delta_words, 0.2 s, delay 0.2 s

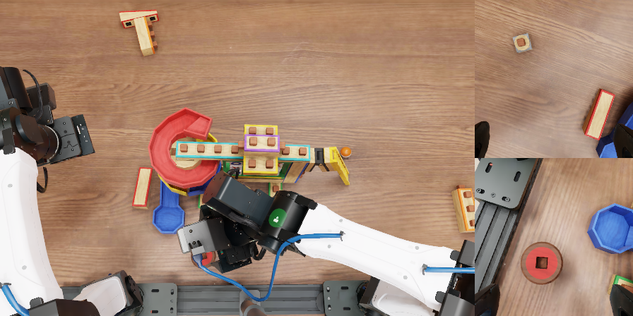R -39 773 80, -51 85 -14, -32 -4 95, 75. L -306 689 243, -8 95 29, 95 -1 31, 83. Camera 910, 2 95 31, 100 -2 0

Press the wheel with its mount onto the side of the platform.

R right 14 down 34 near 10 tipnear 1 cw 2 tipright 4 open 1 L right 0 open 1
